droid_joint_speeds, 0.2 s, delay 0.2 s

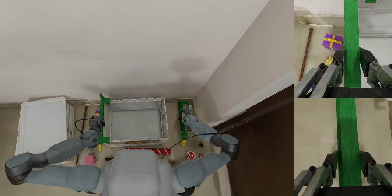R joints -13 33 -67 80 105 -20 24, 465 -368 83, 33 0 -95, -2 -100 -1, 36. L joints -8 -6 82 -130 -100 3 -48, 395 311 308, 62 4 -78, 6 -100 0, 24. Camera 65 -25 1568, 37 -1 -93, 0 -100 2

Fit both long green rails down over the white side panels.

[0.00, 0.00, 0.00, 0.00, 0.00, 0.00, 0.00, 1.00, 0.05, -0.06, 0.04, 0.07, 0.04, -0.08, 0.02, 1.00]
